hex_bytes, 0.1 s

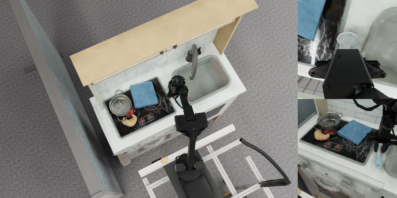R 114 1328 430, -1 100 -5, 73 4 68, 15. Camera 1351, 0 96 29, 100 0 0

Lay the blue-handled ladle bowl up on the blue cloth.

8CD73D7ED84D7FC801FFF
